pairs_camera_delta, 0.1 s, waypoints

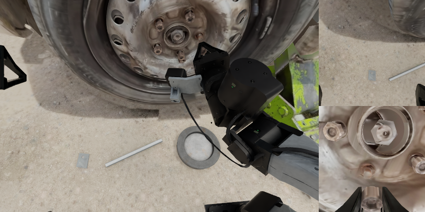R 106 -134 403, -12 -83 54, -31 -49 -82, 21. L -307 -53 301, -5 3 100, 100 -3 5, 98. Camera 699, 4 -51 -86

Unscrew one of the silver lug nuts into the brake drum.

R: position x=+10 y=+61 z=+31 rotation rx=-15.6 ry=-5.7 rz=+5.4 grip=-21
